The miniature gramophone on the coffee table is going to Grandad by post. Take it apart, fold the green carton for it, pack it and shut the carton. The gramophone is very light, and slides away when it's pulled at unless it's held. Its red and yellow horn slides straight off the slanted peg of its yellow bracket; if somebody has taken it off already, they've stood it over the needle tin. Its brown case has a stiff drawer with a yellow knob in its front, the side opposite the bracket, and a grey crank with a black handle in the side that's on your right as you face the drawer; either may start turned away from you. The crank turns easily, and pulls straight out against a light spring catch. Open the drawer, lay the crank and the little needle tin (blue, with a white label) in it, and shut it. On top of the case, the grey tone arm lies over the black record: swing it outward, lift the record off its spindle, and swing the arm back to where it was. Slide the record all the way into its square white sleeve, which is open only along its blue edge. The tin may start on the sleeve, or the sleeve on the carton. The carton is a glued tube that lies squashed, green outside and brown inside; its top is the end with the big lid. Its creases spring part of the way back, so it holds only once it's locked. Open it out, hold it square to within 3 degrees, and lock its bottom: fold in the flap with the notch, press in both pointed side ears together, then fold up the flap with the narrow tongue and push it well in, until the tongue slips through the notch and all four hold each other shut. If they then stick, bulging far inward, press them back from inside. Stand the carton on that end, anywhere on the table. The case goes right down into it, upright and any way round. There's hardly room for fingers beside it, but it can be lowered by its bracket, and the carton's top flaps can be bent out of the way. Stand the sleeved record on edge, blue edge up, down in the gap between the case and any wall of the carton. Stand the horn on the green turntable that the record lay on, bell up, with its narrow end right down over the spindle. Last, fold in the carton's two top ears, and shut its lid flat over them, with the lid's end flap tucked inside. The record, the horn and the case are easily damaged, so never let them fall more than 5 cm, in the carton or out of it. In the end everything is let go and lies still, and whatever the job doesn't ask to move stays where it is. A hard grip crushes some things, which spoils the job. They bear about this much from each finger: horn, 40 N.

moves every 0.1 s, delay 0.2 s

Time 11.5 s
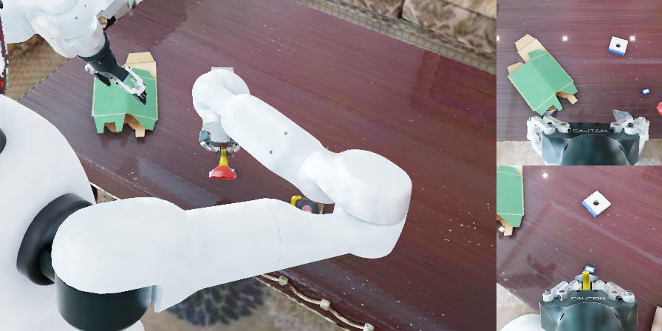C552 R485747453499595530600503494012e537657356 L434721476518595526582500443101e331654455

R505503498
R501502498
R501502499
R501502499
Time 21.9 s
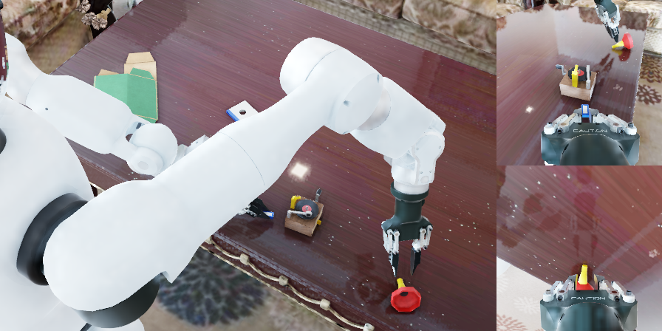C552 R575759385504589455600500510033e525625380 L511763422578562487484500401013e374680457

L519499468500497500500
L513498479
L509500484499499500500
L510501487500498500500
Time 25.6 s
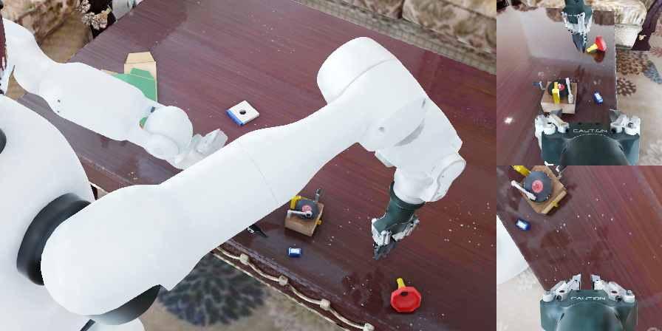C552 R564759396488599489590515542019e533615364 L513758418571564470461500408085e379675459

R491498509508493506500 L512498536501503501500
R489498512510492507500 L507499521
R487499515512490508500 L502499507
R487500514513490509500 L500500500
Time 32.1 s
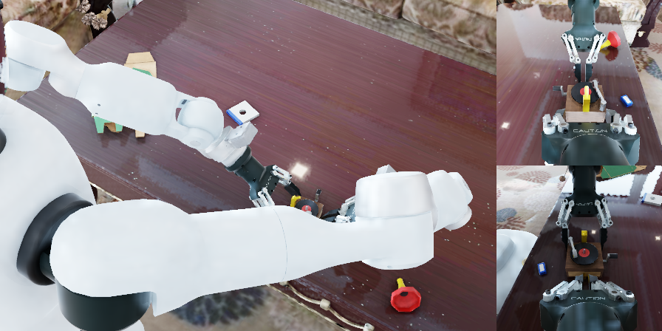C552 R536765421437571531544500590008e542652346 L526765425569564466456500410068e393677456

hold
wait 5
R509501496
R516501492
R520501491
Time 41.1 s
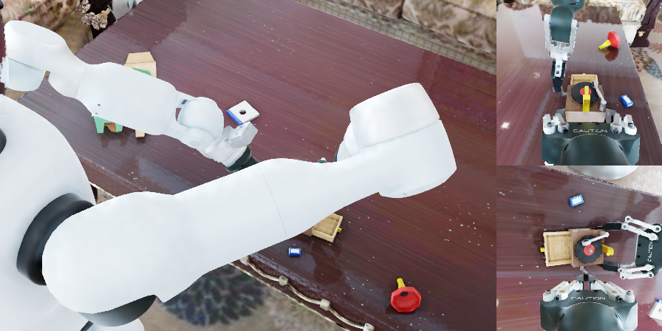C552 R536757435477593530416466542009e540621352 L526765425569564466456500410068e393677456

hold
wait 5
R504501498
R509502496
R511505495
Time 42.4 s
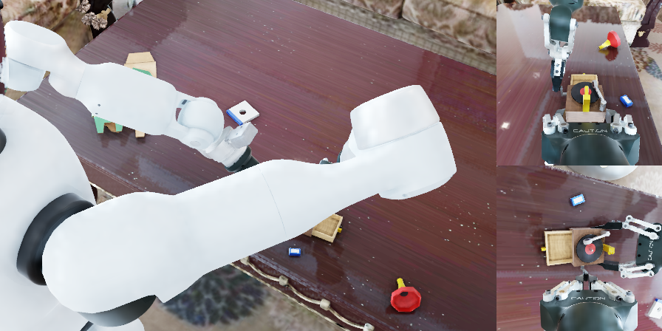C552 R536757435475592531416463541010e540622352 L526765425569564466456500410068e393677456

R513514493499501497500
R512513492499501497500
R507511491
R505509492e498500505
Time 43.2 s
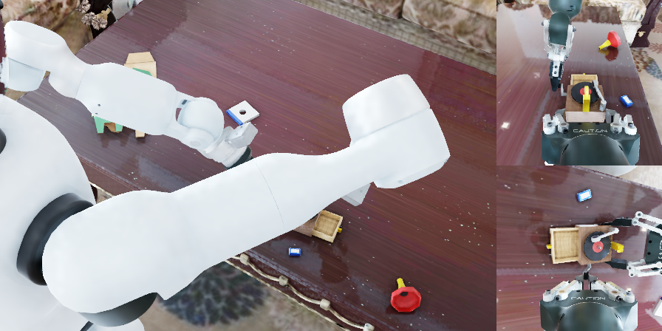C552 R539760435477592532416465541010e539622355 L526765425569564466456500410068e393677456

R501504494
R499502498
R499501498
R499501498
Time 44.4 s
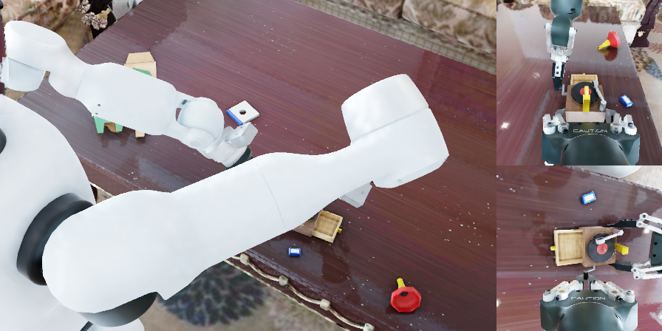C552 R540761434477593529416466542009e539622356 L526765425569564466455500410068e393677456

R508499514
R509498516503500499492e494500513
R510497518503500498492e493499514
R511497518503501497492
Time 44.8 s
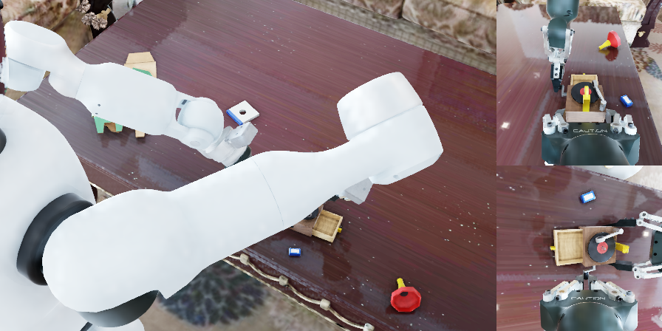C552 R540762434475593528416465542009e538623359 L526765425569564466456500410068e393677456

R512495520504501498492 L500500498
R512494518503501498492 L500500496
R512493517503501497492e496497507 L500500496
R511493516504501497492e496496506 L500500496
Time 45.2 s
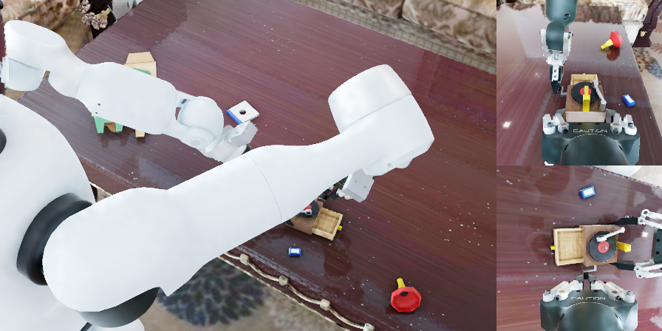C552 R541763436474593527416465542009e536624362 L526765426569564467456500410068e393677456

R510492514504500497492 L500500495
R510492514504501498492 L500500495
R509492513503501498492 L500500495
R509492513503501498492 L500500495
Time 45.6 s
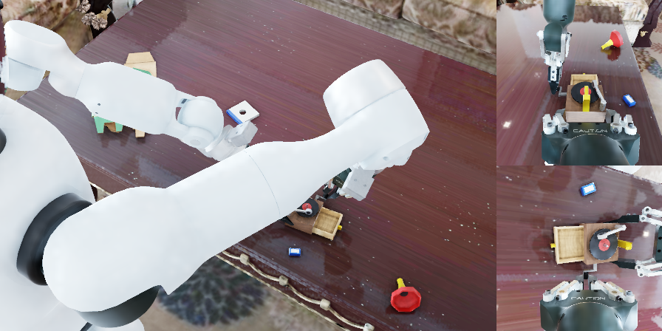C552 R541763437475593527416465542009e535624364 L526765427569564467457500410068e393677456

R509492513504501498492 L499500495
R509492513504501498492 L499500495
R509492513503501498492 L500500495
R509492513503500498492 L500500495
R509492513503500498492 L500500495
R509492513504501498492 L500500495
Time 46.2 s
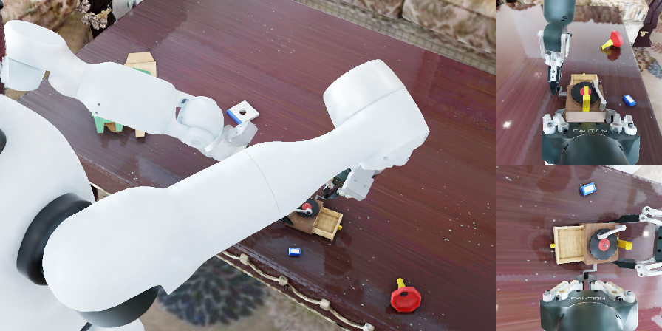C552 R541763437475593527416465542009e535624364 L526765427569564467457500410068e393677456

R509492513504501498492 L500500495
R509492513504501498492 L499500495
R509492513503501498492 L499500495
R509492513503501498492 L500500495
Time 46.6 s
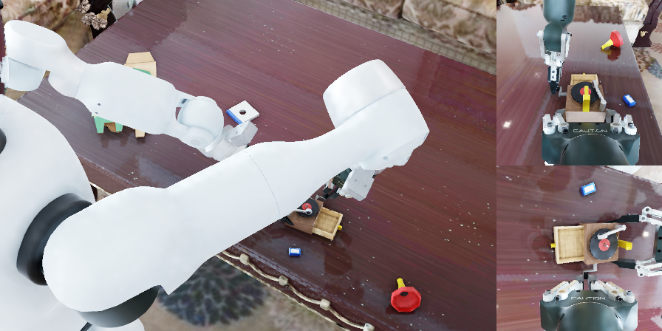C552 R541763437475593527416465542009e535624364 L526765427569564467457500410068e393677456

R515489500503501498492 L500500495
R521485488503501498492 L500500495
R518486479503500497492 L499500496
R513489476504500496492 L497503504
R506492476503500495492 L496506511
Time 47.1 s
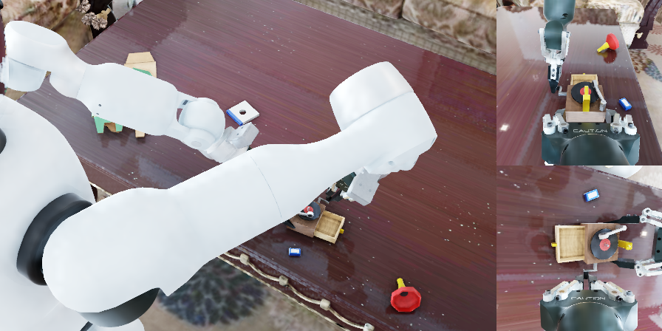C552 R542762434474592528416464542009e536622361 L527764424569563465455500411068e394677456

R500495476502500496492 L496507516502497502490
R496498479501499497491 L496508522502496502490
R496500484 L497507524503495502490
R497505491 L499506527503495501490
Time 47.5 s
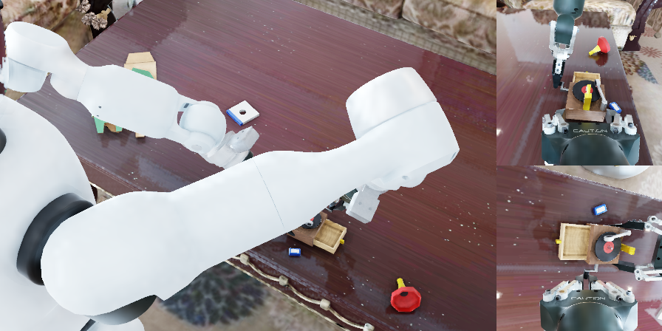C552 R543759426480592534414467539010e539616352 L526763418568562461451498413069e394678455

R498509494 L500504528503495501490
R499512495 L501504529503495501490
R500511495 L503501529503495500490
R501508494 L504499527503495499490
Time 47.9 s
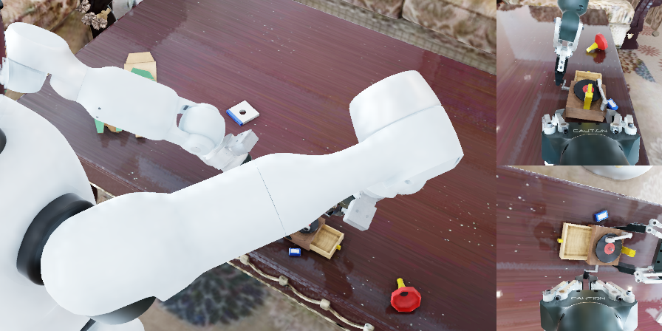C552 R542760424480592534414467538010e540616350 L525765417567563460451497413070e394678455

R501509494 L504499527504495499490
R501512493 L504499527504495499490
R501513493 L504499526504495499490
R501511493 L504499526504495499490
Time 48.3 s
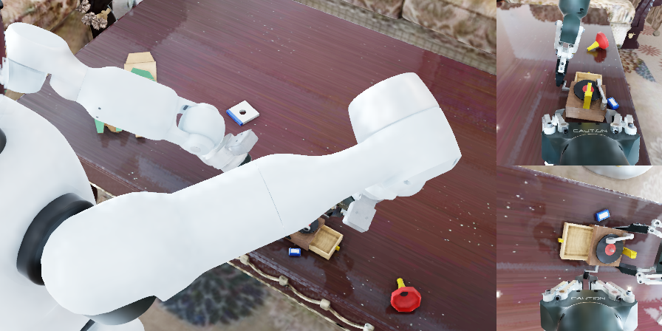C552 R542762424480592535414467538011e540617351 L525765418567563460452496413070e394678455

R500509493498500499514 L504498526503496500490
R500507493498500499505 L504498526503496500490
R500505493 L504499525503496499490
R500503495 L504499524503496499490
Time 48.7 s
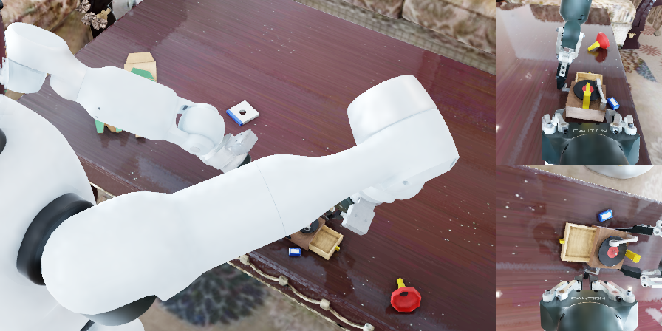C552 R542764424480592534414467538015e540619352 L525765418567563461452497412070e394678455

R500503495 L504499524503496499490
R500503495 L504498524503496499490
R500503495 L504498524503496500490
R500503495 L504499524503496500490
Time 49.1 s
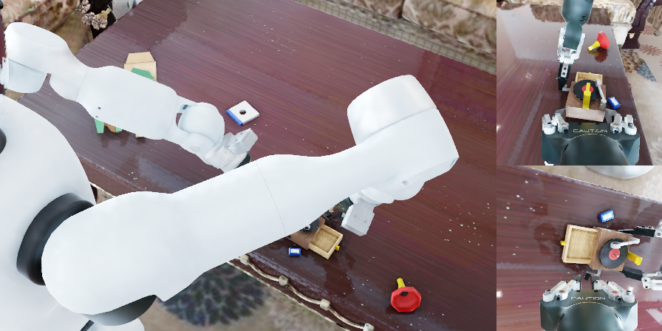C552 R542764424481592534413468538017e540619352 L525765419567563461452497412070e394678455

R500503494 L504499523503496499490
R500503494 L504499523503495499490
R500503495 L504499524503495499490
R500503494 L504498523503496500490
R500503494 L504498523503496500490
R500503494 L504499524503496500490
R500503494 L504499523503496499490
R500503494 L504499523503496499490
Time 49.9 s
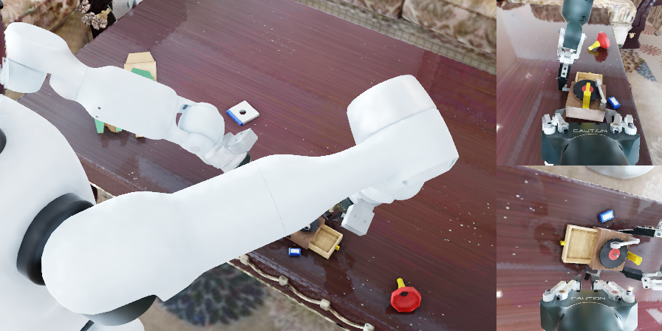C552 R542764424481592534413468538017e540619352 L525765419567563461452497412070e394678455

R500503494 L504499524503496499490
R500503494 L504498523503496499490
R500503494 L504498523503496499490
R500501501 L504499523503496500490
R500499507 L504499523503496500490
R500497513 L504498523503496499490
R500495517 L504498522503496499490
R500493519 L504499519503496499490
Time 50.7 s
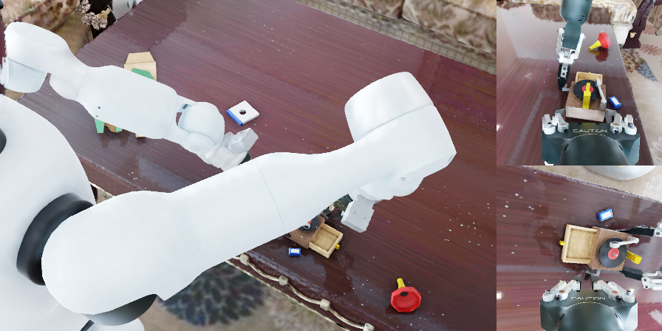C552 R542764425480592533413468539016e539619354 L525765420567563462452497412070e394678456

R500492521 L504499515502497500490
R500488523502500501525 L503499512
R500484526502500501525 L502499511
R497479518499501496517 L502498509
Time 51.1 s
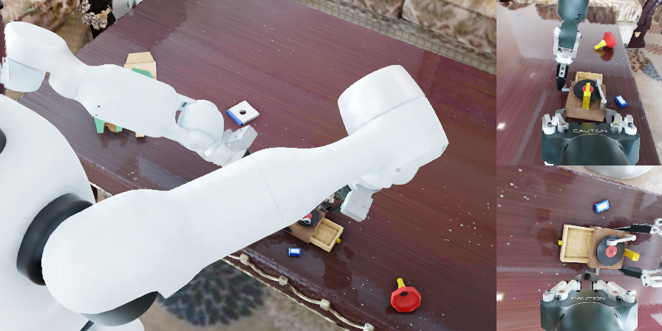C552 R542763429480593531413469539019e538619357 L525765423568564464454498411070e393678456

R493476510495501492505 L502498508
R485474501492500490500 L502499506
R484476495490500488500 L502499503
R487484499494499493500 L502499502
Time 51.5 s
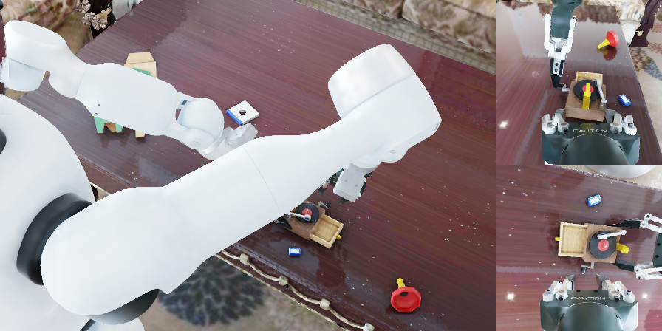C552 R542757431489596524412479543040e535614360 L526765424568564465455499411070e393677456

R492492506 L501499501
R498496506
R497496507
R497496507
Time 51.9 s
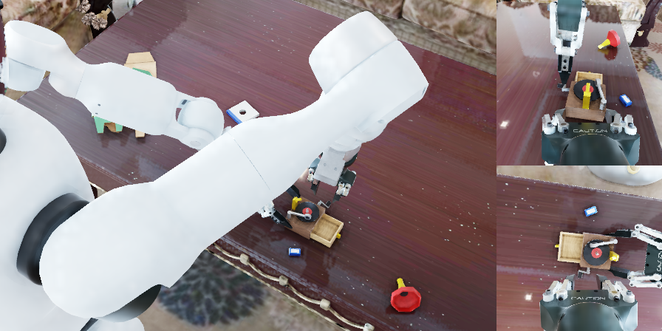C552 R539753429497599515411491544040e531607364 L526765425568564465456499410070e393677456

R498496507
R498497505
R499498503
R500499502
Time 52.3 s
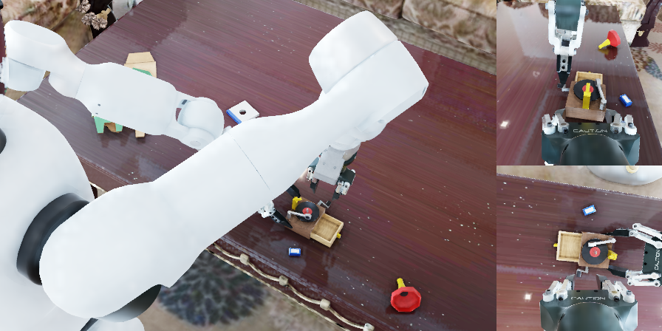C552 R538753430497599516411490544040e531607364 L526765425568564466456499410070e393677456

hold
hold
hold
hold
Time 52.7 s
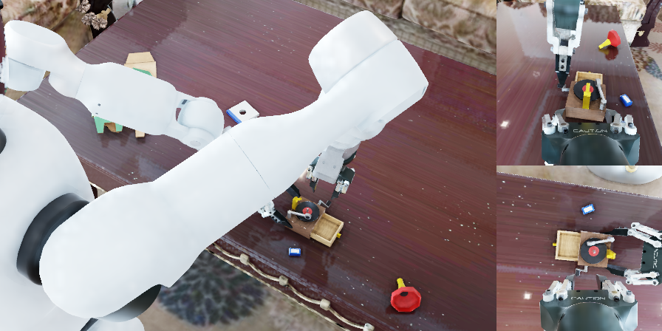C552 R538753430497599517411490544040e531607363 L526765425568564466456499410070e393677456

R501505499503503506500
R503510498506507511500
R508515493506509512500
R506514495506507511500
R505509497503504506500
R503508498501503503500
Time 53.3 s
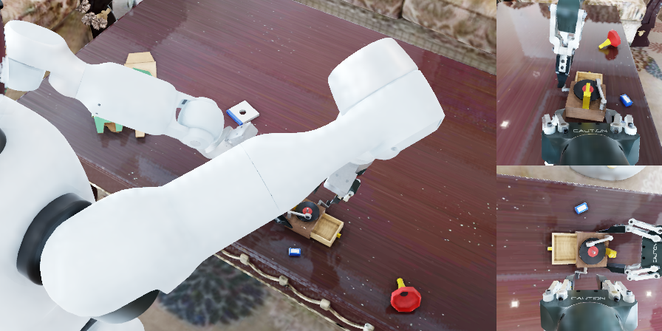C552 R539756430484595526417473549040e535612358 L526765425568564466456499410070e393677456

R500508501502502503500
R501509499502502503500
R501509499e499505505
R500508500e497503508
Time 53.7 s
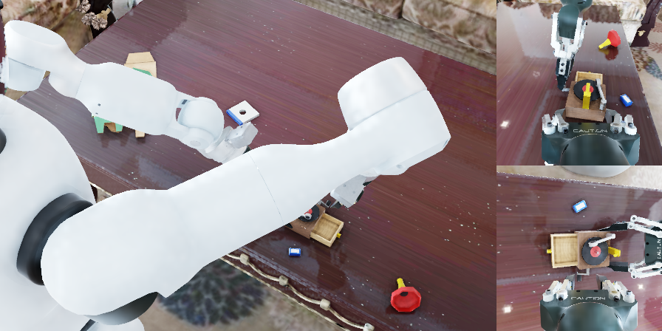C552 R539759430480593530421466551040e537616356 L526765425568564466456499410070e393677456

R499509499
R500507498
R500504498499500500494
R501502499499500500494
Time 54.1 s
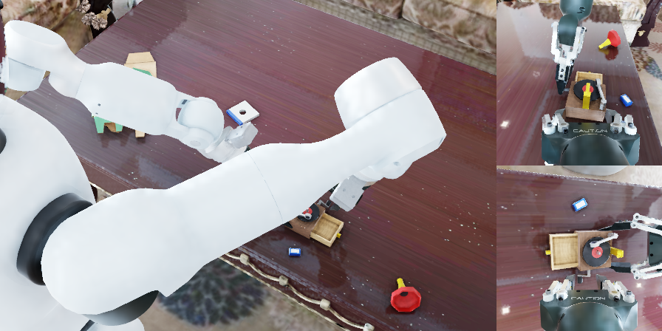C552 R539761431479593531422465552040e537618358 L526765425568564466456499410070e393677456

R501502498499500500488
R501502498500501500488
R500502498500501500488
R499502497499500500488
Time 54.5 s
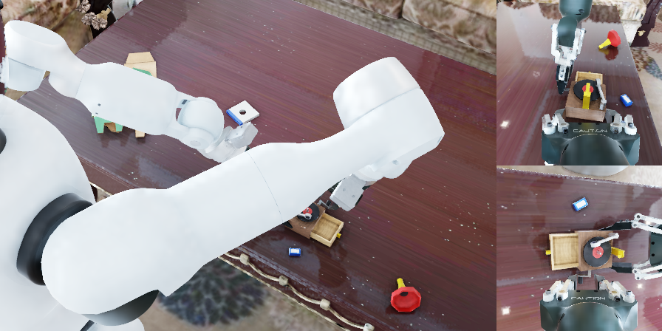C552 R539762431479593531422466552030e537618359 L526765425568564466456499410070e393677456

R499501498499500500488
R499501498500500500494
R499501498500500500494
R499501498500500500494
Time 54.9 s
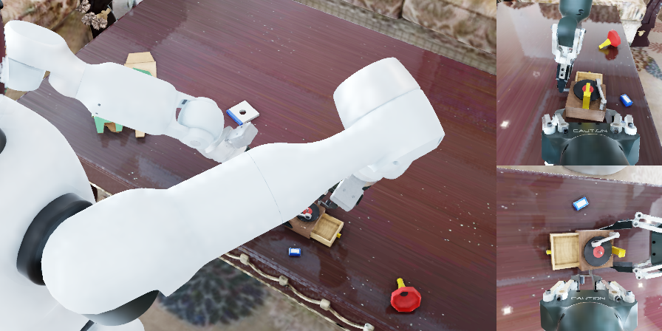C552 R539762431480593531422466552024e537618358 L526765425568564466456499410070e393677456

R499501499499500500504
hold
hold
hold
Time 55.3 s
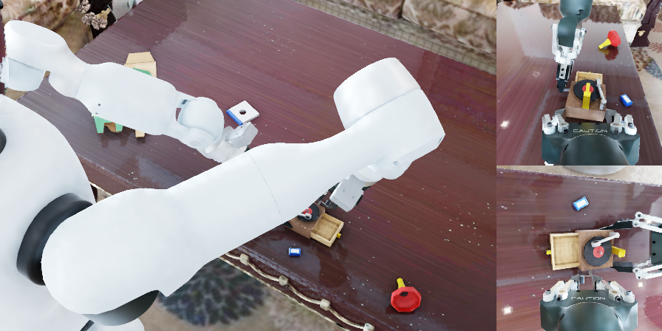C552 R539762431480593531422466552024e537618358 L526765425568564466456499410070e393677456

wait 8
R501500502
R503500505
R505500507
R506500509
R506500509
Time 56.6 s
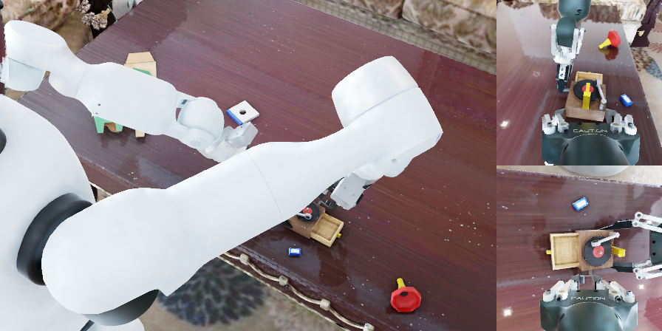C552 R539762431479593529422466553024e537619359 L526765425568564466456499410070e393677456

R508499511
R509498512
R510498512502500498500 L501499498
R510498510503500498500 L501499497
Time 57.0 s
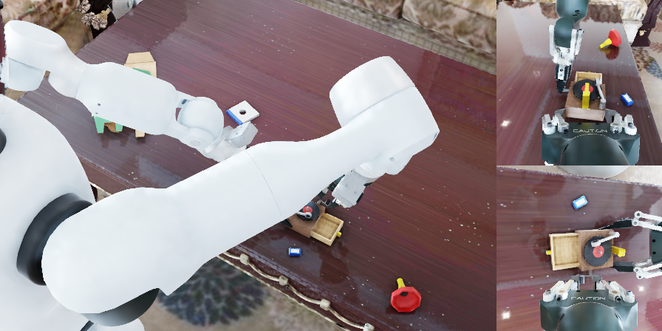C552 R539762432478593528422466553024e536620361 L526765426569565466456499410069e393677456

R509498509503501498500e497499505 L500499496
R509498509503501498500e497498505 L500499496
R509498508502500497500 L500499496
R509497508502501497500 L500499496
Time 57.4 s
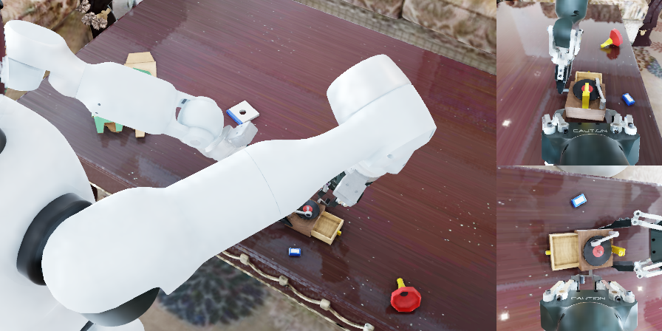C552 R539763433477593528423465552024e536620362 L526765426569565467456500410069e393677456

R509497508502501497500 L500499497
R509497508502500498500 L500499497
R509497508502500498500 L500499497
R509497508503501498500 L500499497
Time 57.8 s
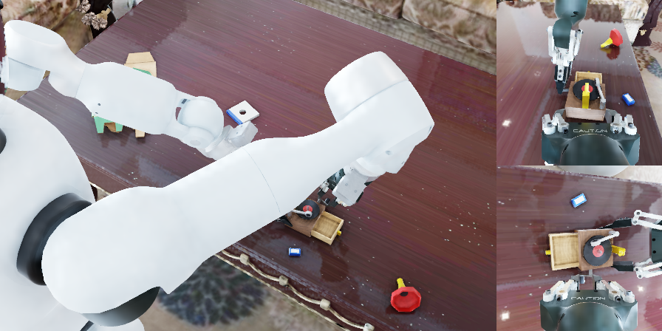C552 R539763433477593528422465552024e535620363 L526765426569565467456500410069e393677456

R509497508503501497500 L500499497
R509497508502501497500 L500499497
R509497508502501498500 L500499497
R509497508502500498500 L500499497
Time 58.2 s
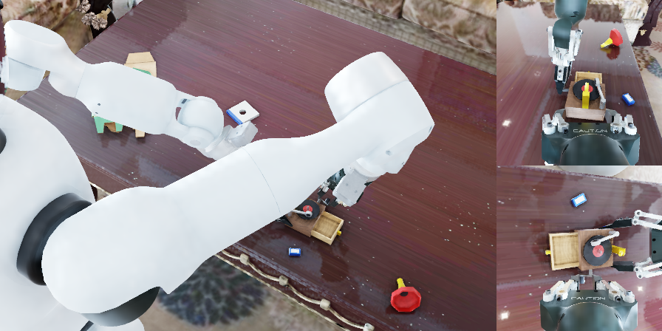C552 R539763433477593528422465552024e535620363 L526765426569565467456500410069e393677456

R509497508502500498500 L500499497
R509497508502501498500 L500500497
R509497508503501498500 L500500497
R509497508503501498500 L500500497
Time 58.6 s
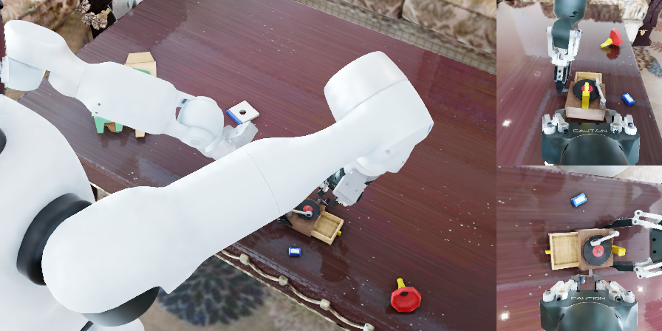C552 R539763433477593528422465552024e535620363 L526765426569565467456500410069e393677456

R509497508502501498500 L500500497
R509497508502501497500 L500500498
R509497508502501497500 L500500498
R509497507502500498500 L500500498
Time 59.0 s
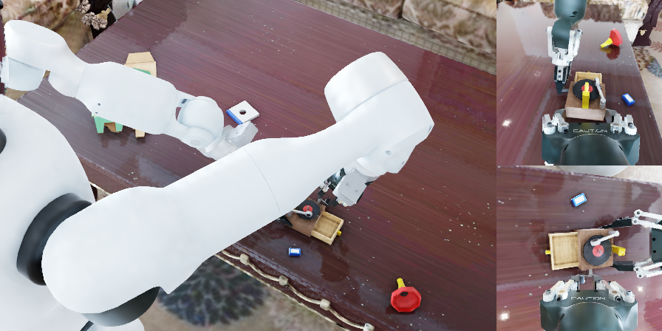C552 R540763433477593528422465553024e535620363 L526765426569565467456500410069e393677456

R509497507502500498500 L500500498
R509497507502501498500 L500500498
R509497507502501498500 L500500498
R509497507502501498500 L500500498
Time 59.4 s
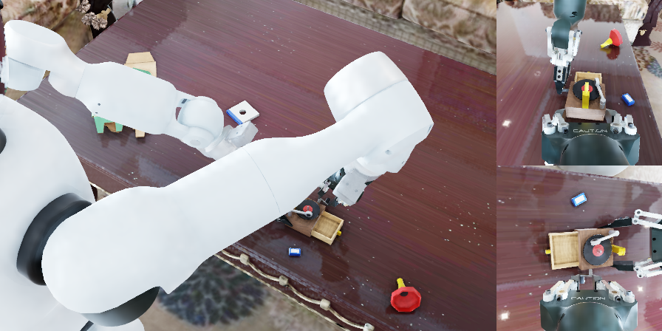C552 R540763433477593528422465552024e535620363 L526765426569565467456500410069e393677456

R505497502502501498500 L500500498
R503497498502501498500 L500500498
R502497498 L500500498
R501497499
R500497498 L501500503
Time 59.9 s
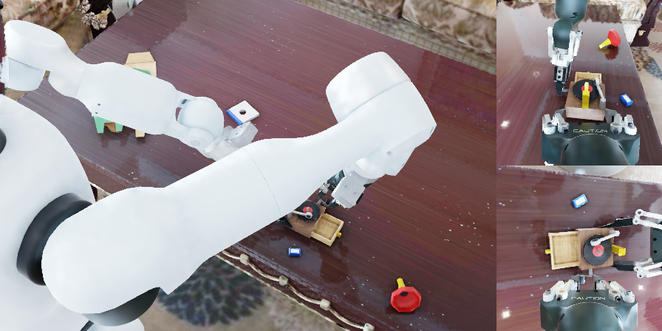C552 R540763432478593529422466553024e536619362 L526765425568564466456499410069e393677456

R500497499 L501500504
R500497502 L501500506
R501497503502501499500 L501500507
R502497503502502499500 L501500506
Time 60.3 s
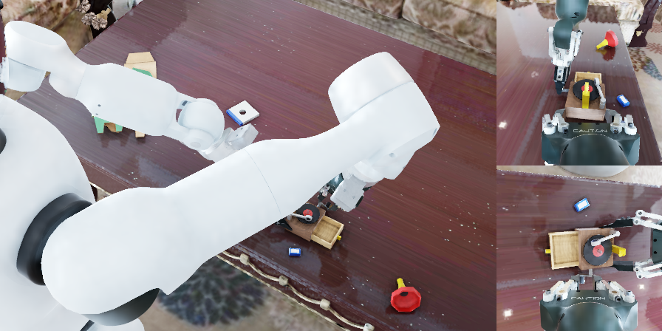C552 R539763430479593529422466553024e536618361 L526765424568564465455499411069e393677456

R502497503502504499500 L501500506
R503497503502504499500 L500500505
R503497503502502499500 L500500503
R505496504503501498500
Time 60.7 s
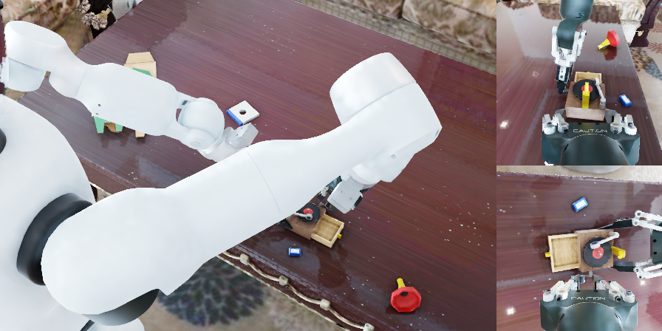C552 R539763430481593531424466555024e536618360 L526765425568564466456499410069e393677456

R505496505502499498500
R504497505501498499500
R504498505500499500500
R505500505498500501500
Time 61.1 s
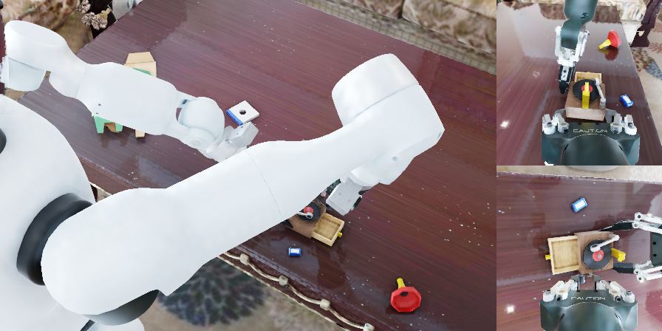C552 R539762431481593532423466554024e537617359 L526765425569564466456499410069e393677456

R505500505498502501500 L499501499
R507499505500503500500
R506498505501500499500 L499501498
R505498505502497498500 L499501498
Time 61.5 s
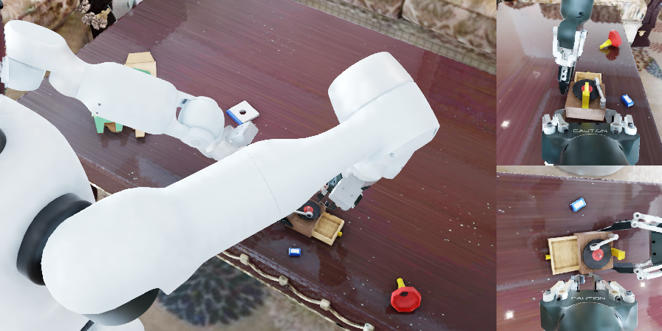C552 R539762431479593529424465555024e536618361 L526765426569564466456500410069e393677456

R505498505502498498500
R506498505e498497504
R506498505e498497504
R506497504
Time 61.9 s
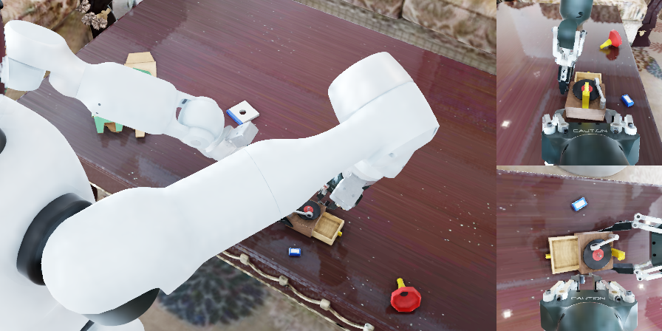C552 R539763431479593529423465553024e536618361 L526765426569564466456500410069e393677456

R506497504
R506498504
R505498504
R505498503
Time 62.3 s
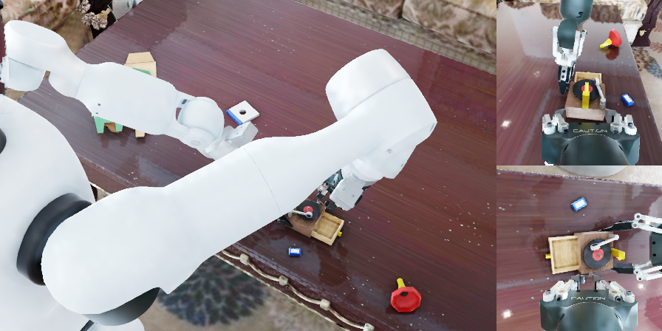C552 R539763431479593530423465553024e535618362 L526765426569564466456500410069e393677456

R503499502
L500501502
L500501502
L500501502
